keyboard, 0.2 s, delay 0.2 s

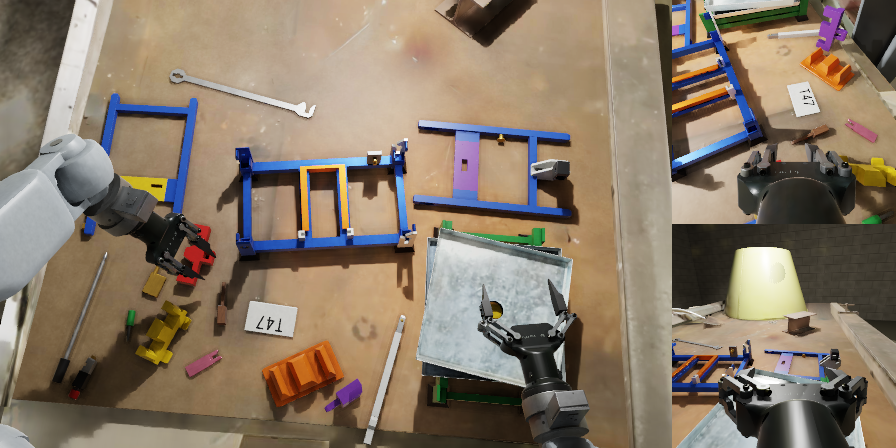R 284 986 240, -8 26 96, 100 1 8, 102. L -226 1077 290, 50 84 -22, -38 -2 -93, 43. Camera 1149, 0 95 32, 100 0 0

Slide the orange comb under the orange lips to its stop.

L> d39 f5 s37 k2 e11 l3
